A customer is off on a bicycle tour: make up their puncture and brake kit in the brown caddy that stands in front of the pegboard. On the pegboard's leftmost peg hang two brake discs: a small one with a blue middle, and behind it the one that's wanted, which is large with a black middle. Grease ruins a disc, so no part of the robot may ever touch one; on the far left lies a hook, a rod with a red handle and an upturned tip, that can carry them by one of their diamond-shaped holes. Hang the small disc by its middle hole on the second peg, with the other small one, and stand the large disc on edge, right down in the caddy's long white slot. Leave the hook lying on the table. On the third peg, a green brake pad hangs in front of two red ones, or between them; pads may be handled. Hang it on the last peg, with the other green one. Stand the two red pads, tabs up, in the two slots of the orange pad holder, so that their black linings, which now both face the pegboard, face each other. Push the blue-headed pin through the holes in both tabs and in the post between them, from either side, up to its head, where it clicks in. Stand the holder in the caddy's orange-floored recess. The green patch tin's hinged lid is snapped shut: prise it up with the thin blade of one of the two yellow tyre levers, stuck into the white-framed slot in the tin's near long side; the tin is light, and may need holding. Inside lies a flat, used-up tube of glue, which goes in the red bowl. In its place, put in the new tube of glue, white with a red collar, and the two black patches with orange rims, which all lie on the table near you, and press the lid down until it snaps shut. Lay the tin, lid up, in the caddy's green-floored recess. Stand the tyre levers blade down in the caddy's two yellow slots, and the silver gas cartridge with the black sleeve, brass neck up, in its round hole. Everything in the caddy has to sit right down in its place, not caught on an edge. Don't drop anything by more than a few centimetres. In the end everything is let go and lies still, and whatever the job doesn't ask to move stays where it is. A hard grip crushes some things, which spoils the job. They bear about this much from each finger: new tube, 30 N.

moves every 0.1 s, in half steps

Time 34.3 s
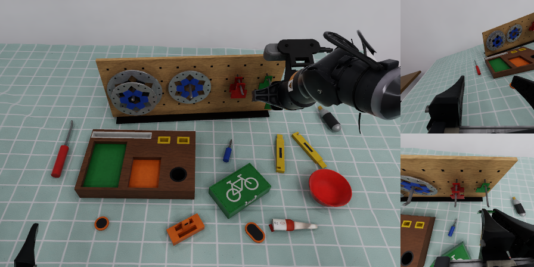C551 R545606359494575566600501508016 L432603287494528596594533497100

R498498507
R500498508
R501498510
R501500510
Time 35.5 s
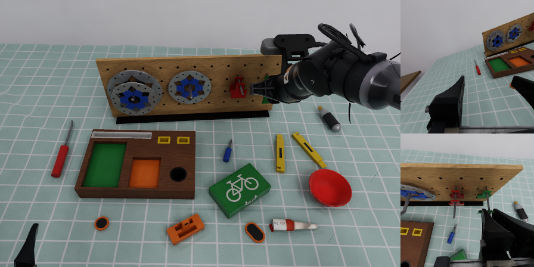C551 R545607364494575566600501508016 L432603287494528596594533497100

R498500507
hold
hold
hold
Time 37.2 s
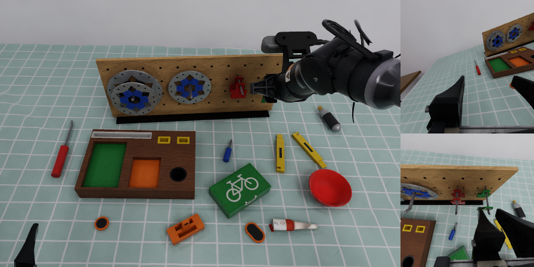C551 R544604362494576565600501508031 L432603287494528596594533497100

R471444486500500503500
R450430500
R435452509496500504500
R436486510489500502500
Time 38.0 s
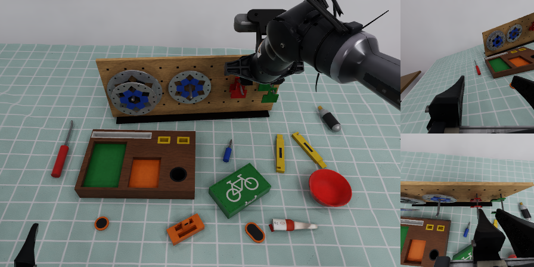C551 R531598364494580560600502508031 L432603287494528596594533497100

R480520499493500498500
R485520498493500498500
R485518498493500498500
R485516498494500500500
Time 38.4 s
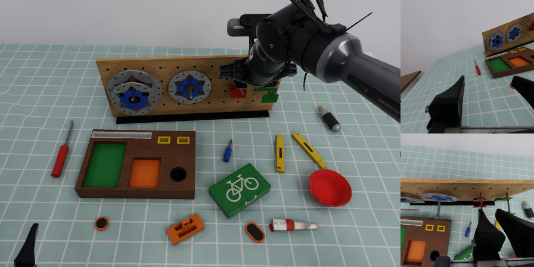C551 R529601365495582557600501508031 L432603287494528596594533497100

R485514498494500500500
R486512499
R490508498
R492504497
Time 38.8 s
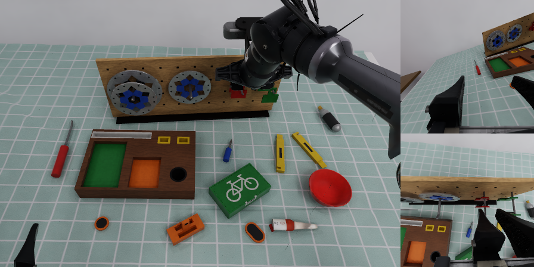C551 R528603365495583555600501508031 L432603287494528596594533497100

R494502497
R494500497
R494500497
R494500497
R494500497
hold
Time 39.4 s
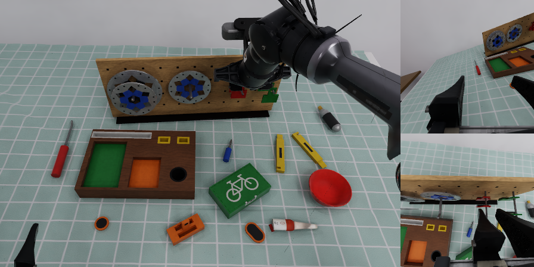C551 R527603365495583555600501508031 L432603287494528596594533497100

hold
hold
hold
R504504507500502500500
R507508516501504501500
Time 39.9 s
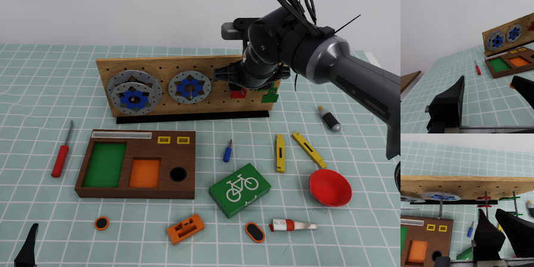C551 R527603365495583555600501508031 L432603287494528596594533497100

R508514520
R506516521
R506512521
R504510519
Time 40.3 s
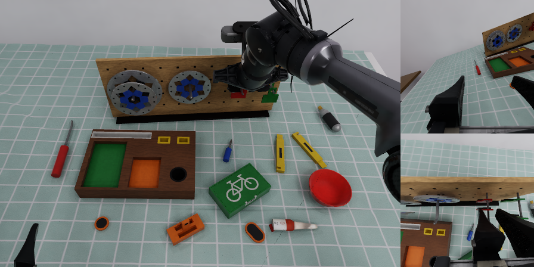C551 R527606367496584554600501507031 L432603287494528596594533497100

R504508519
R504504516
R500504508
R497502500500498500500
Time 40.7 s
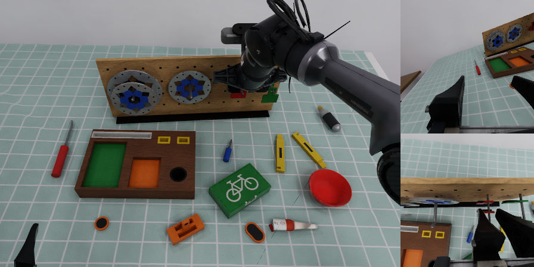C551 R527608368496584554600501506031 L432603287494528596594533497100

hold
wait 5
R499500499500500500493
R500500500500500500493
hold
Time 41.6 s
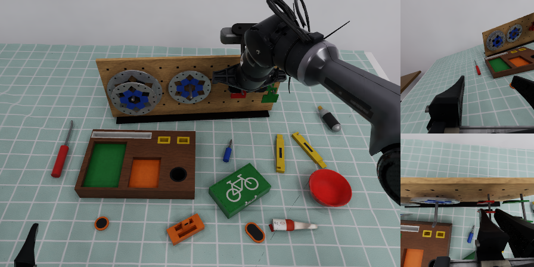C551 R527608368495584554600501507025 L432603287494528596594533497100

hold
hold
hold
R500500500500500500476
R500500500500500500476
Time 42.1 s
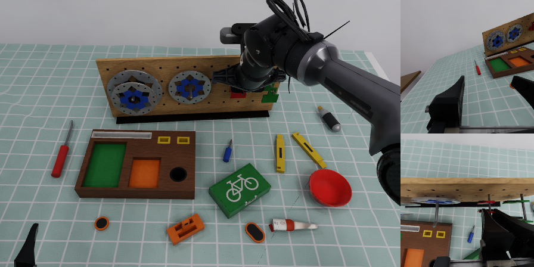C551 R527608368495584554600501507016 L432603287494528596594533497100

R503502500500500500485
R503502500500500500485
R501502499500500500485
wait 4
R500494497
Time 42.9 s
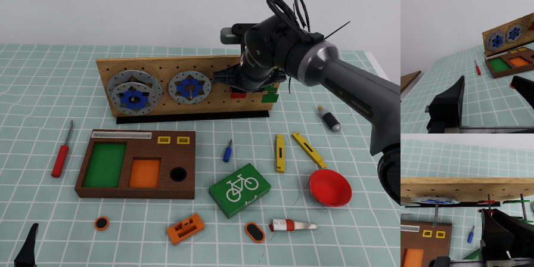C551 R527608368495584554600501507016 L432603287494528596594533497100

R500486494503498500490
R502486487
R502484485504498499490
R501486480
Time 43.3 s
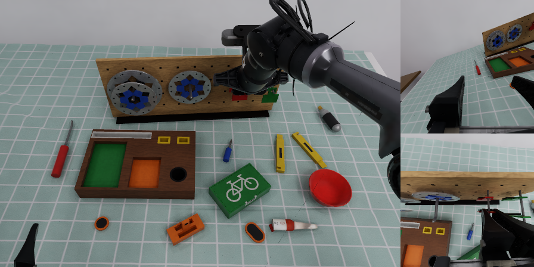C551 R527607365495584554600501508016 L432603287494528596594533497100

R500486473
R500486473
R499484476
R499482482
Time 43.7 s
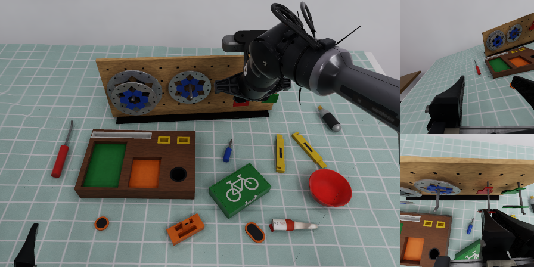C551 R528607360495584554600501508016 L432603287494528596594533497100

R499484482
R498486472
R496486463504500499490
R486490447503498497490
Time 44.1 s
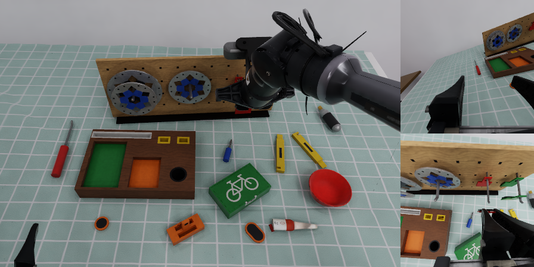C551 R528607354496585553600499508016 L432603287494528596594533497100

R477494434502496496490
R477498440502496496490
R474494437504494496490
R471490431509492495490
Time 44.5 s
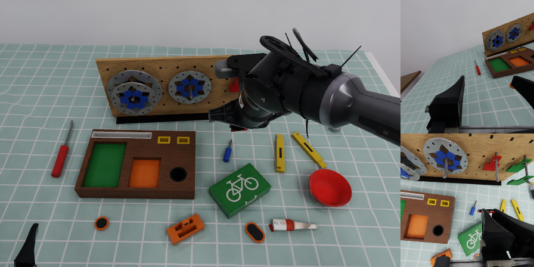C551 R525608342498585552599496511016 L432603287494528596594533497100

R472486425509492495490
R478484447509494497490
R474484448510492499490
R471486442511488498490
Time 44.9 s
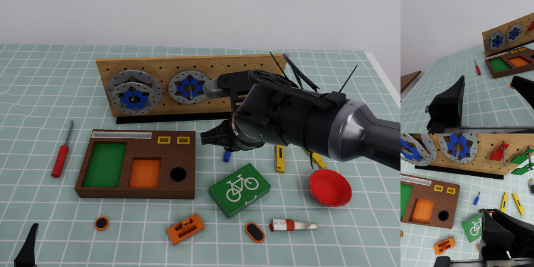C551 R521608331498584554598492516016 L432603287494528596594533497100

R466486431511486498490
R469486449510488499490
R468490451510488499490
R465496445510486499490
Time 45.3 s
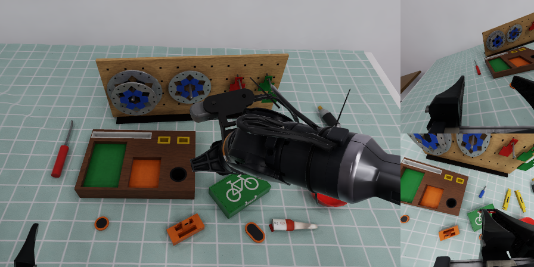C551 R517608320495582557597489523016 L432603287494528596594533497100

R460500433510482499490
R465496451508486500490
R466504452510486499490
R468512448509484497490
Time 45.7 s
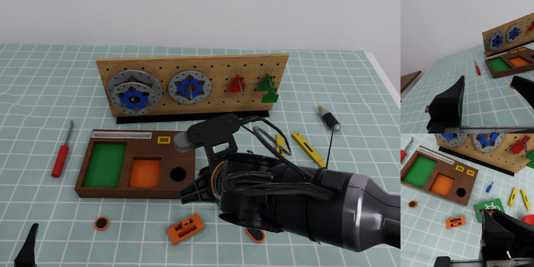C551 R512610310492580559594486531016 L432603287494528596594533497100

R467522438509482495490
R469514452509486497490
R470518456509486497490
R472526458507486496490
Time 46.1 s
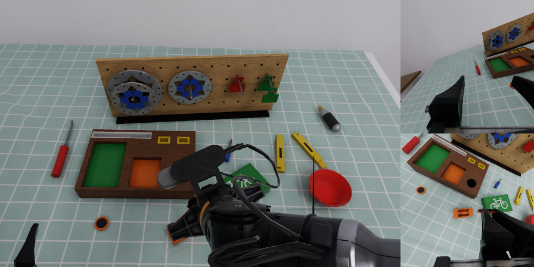C551 R508613301489579560590483539016 L432603287494528596594533497100

R473532459506486495490
R476528465504488496490
R477526478504490496490
R478524488503494497490
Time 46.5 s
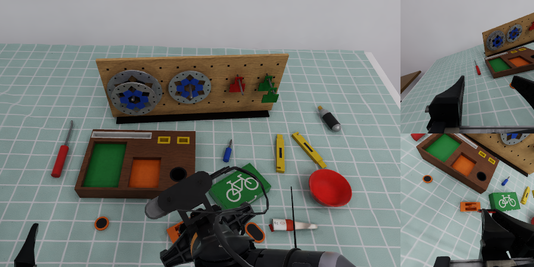C551 R505618295487578561587480545016 L432603287494528596594533497100

R480522494504496499490
R482518495504496499490
R483514497
R485512498
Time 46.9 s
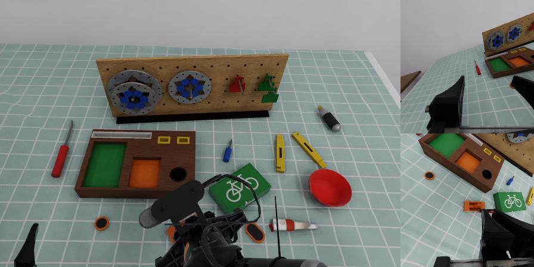C551 R503622294486578561586479547016 L432603287494528596594533497100

R486512502
R483512505
R483510505
R486502505
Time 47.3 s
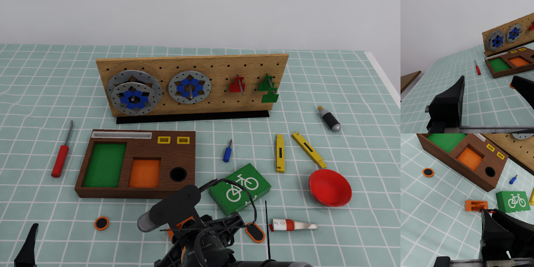C551 R502625294487578561586478547016 L432603287494528596594533497100

R486496505
R487494504
R487494504
R487494504
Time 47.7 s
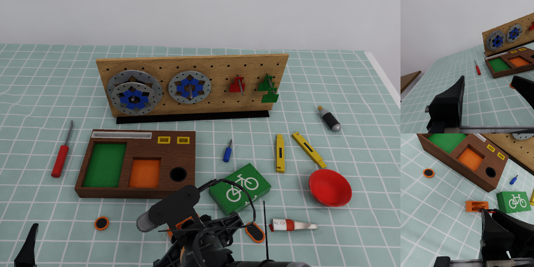C551 R501625294487578561586478547016 L432603287494528596594533497100

R490494504
R493496501
hold
hold
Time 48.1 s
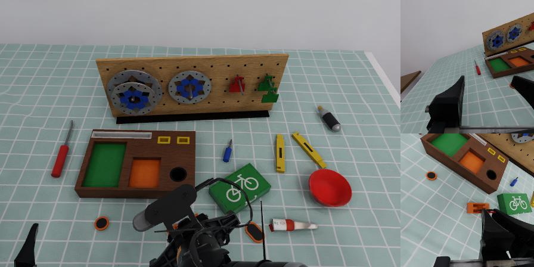C551 R500624294486577562586479547016 L432603287494528596594533497100

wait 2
R500502500
R499504501
R497506500
R496508501
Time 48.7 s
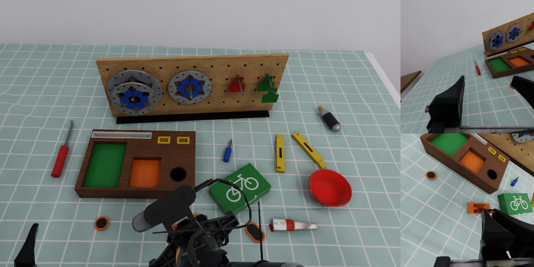C551 R500625294486577562586478547016 L432603287494528596594533497100

R496508501
R493508501
R494508503
R494510505
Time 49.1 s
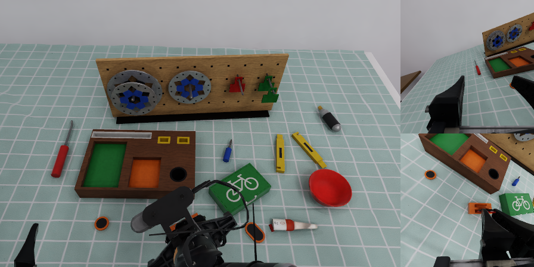C551 R499626294486577562586478547016 L432603287494528596594533497100

R501514504497500503490
R508520503
R510516502
R511510503494502508490
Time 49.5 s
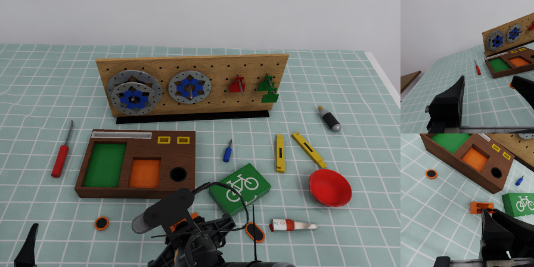C551 R499628295484578561586480547016 L432603287494528596594533497100

R508502503492502515490
R508504503488500522490
R514508503485500525490
R514512501485500522490
